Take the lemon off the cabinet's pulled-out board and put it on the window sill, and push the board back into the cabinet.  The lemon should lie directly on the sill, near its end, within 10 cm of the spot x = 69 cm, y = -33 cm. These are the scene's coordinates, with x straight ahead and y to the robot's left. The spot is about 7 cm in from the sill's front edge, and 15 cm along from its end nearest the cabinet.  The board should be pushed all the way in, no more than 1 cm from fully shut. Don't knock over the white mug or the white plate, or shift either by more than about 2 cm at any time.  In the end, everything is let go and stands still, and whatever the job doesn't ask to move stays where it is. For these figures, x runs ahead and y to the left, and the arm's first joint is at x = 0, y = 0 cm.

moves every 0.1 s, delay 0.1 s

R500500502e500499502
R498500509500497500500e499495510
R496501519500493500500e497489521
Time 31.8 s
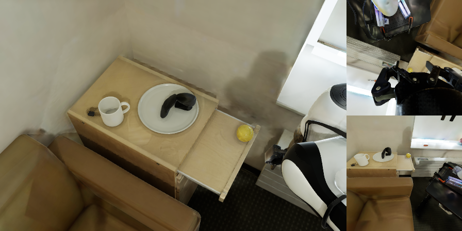C558 R578700333499600504401499514089e607620216

R493501532500488501500e495482536
R491503546499483501500e493476553
R490506560498479501500e490472570
R489512572498476501500e488471586
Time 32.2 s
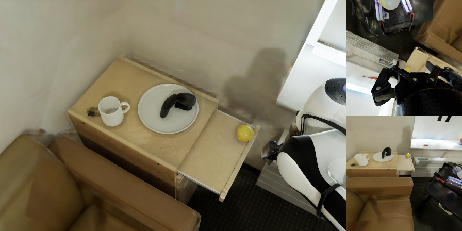C558 R576701340498600505400498503089e606617222

R490521583497473500500e486474600
R492531591497471500500e485480611
R494543597497470499500e484490619
R496554600498469499500e483501623
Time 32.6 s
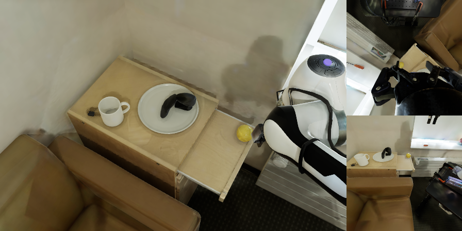C558 R572707359496600504403497477089e602611245

R498565600498468499500e483513624
R499574597498468498500e483525621
R501582592499468498500e484536616
R502587585500469497500e485545608
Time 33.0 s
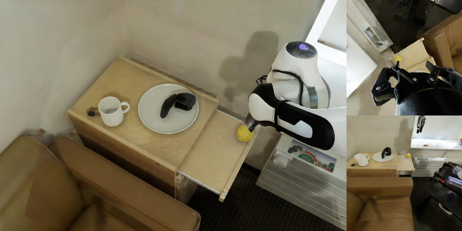C558 R571726384496600501414497449089e598613276

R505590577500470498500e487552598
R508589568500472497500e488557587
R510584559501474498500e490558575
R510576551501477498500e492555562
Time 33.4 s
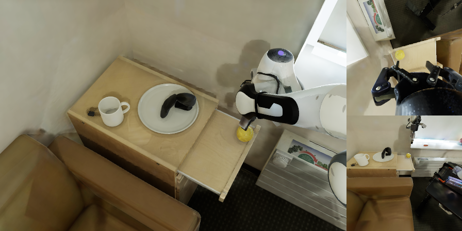C558 R572753402497600499431497427089e594625303

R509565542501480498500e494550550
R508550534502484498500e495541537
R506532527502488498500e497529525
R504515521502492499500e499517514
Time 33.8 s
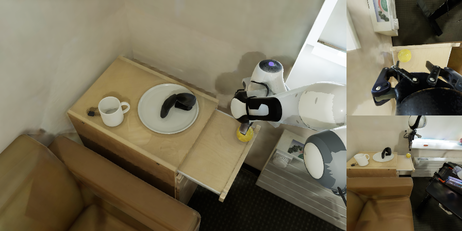C558 R574774410499600498445497416089e591638317

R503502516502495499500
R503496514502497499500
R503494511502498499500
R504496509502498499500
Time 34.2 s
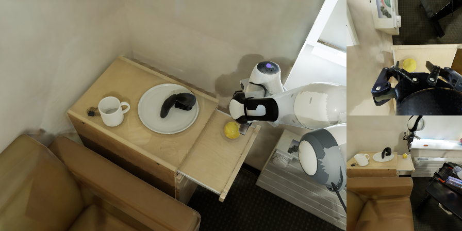C558 R574777413499600498448498414089e591642320

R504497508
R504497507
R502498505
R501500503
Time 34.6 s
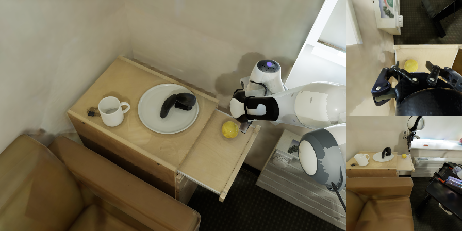C558 R575776415500600499450499414089e591642320

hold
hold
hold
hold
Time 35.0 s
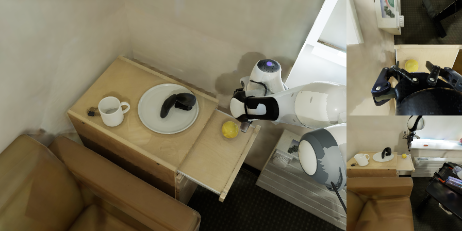C558 R575776415500600500450500413089e591642320

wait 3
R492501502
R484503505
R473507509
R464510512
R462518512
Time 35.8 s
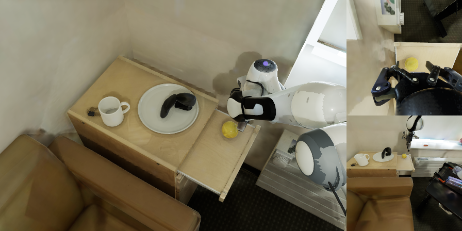C558 R571777417500600501452500412089e589644321

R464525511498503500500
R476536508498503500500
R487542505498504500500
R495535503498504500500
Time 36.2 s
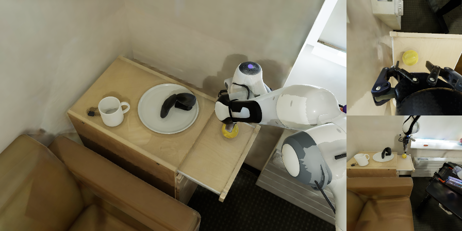C558 R561785419500600500453500412089e585651325

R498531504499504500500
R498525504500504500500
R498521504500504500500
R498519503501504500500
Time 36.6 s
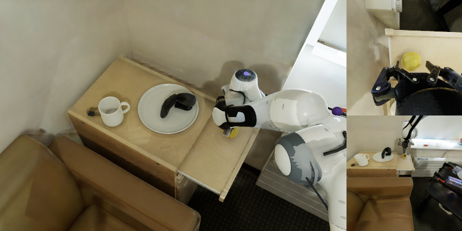C558 R561794419500600499453499412089e584658328

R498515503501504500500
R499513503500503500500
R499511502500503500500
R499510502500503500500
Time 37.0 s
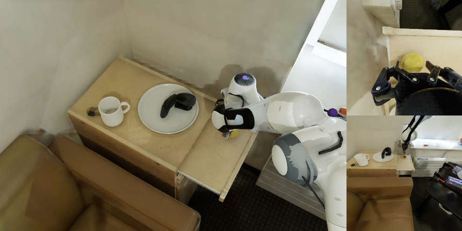C558 R561798419500600499452499412089e583661329

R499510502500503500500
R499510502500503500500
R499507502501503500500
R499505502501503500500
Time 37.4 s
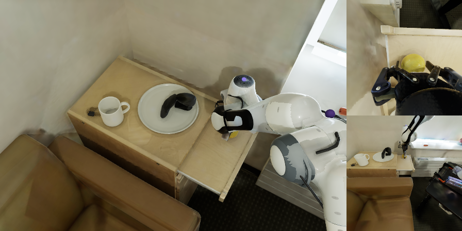C558 R561801419500600499452499412089e583663330

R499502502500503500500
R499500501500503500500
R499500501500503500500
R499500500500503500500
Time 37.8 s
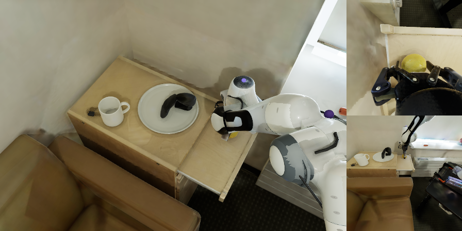C558 R561802420500600499452500412089e583664330

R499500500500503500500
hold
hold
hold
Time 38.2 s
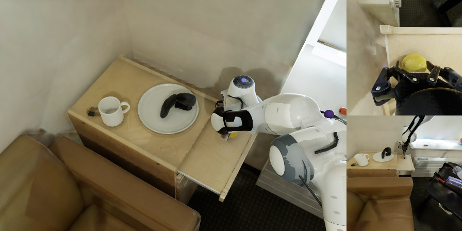C558 R561802420500600500450500413089e583664330

hold
R499500499500500500460
R499500499500500500460
R499500499500500500460
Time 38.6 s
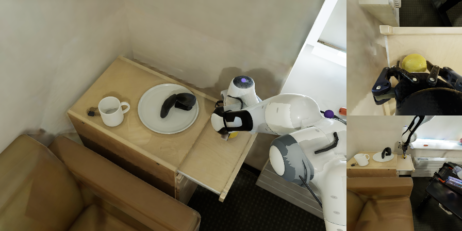C558 R561802420500600500450500414081e583664330

R499500499500500500460
R499500499500500500460
R499500499500500500460
R499500499500500500460
